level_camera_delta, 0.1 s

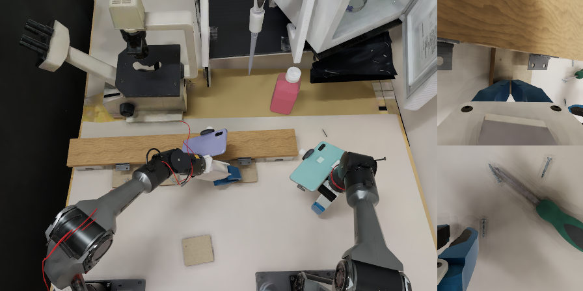R 309 938 199, 2 100 0, 69 -1 73, 19. L 63 948 291, 63 75 20, 74 -66 15, 2. Camera 973, 1 92 38, 100 -1 0

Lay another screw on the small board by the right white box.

R501500500501510501501 L499504500500500501501
